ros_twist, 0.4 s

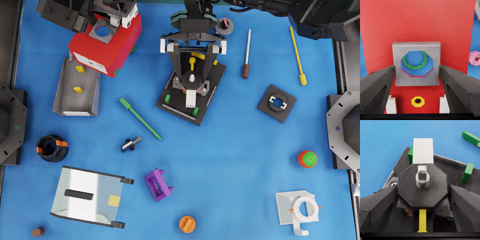R 114 -32 72, -87 2 -50, 3 100 -1, 48. L 195 164 169, -17 7 -98, 41 91 -1, 46. Camera -153 3 790, 22 -1 -97, 1 -100 1

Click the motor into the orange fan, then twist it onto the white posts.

right_twist: {linear: {x: 0.000, y: 0.001, z: -0.010}, angular: {x: 0.00, y: 0.00, z: 0.00}}
right_gripper: {position: 0.005}
left_twist: {linear: {x: 0.000, y: 0.000, z: 0.000}, angular: {x: 0.00, y: 0.00, z: 0.00}}
left_gripper: {position: 0.001}
